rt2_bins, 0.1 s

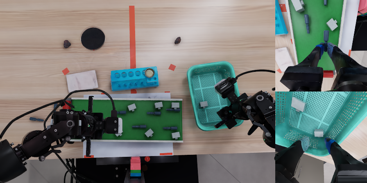R 217 -299 58, 1 1 -100, 54 -84 0, 37. L 183 100 80, -2 -32 -95, -100 5 0, 7. Camera 159 3 856, 16 -2 -99, -3 -100 1

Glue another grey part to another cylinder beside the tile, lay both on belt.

0 128 128 125 128 128 128 151 128 128 128 128 128 128 255
